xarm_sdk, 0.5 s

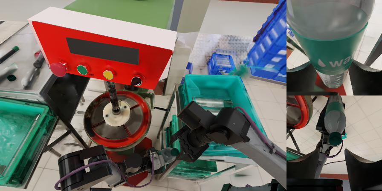R 143 -67 258, 13 21 -97, -78 -58 -23, 56. L 171 -40 56, 37 -91 -19, -92 -33 -20, 61. Camera -48 70 805, 64 -1 -77, 2 -100 3
right.set_servo_cartesian([143.1, -67.1, 257.7, -166.5, 5.2, -51.8])
right.set_gripper_position(548)
left.set_servo_cartesian([170.6, -39.9, 55.9, -133.1, -73.9, -115.8])
left.set_gripper_position(594)

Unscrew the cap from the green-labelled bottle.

right.set_servo_cartesian([145.9, -73.7, 237.4, -166.8, 5.4, -53.6])
right.set_gripper_position(552)
left.set_servo_cartesian([170.5, -39.9, 55.7, -133.1, -73.9, -115.9])
left.set_gripper_position(203)
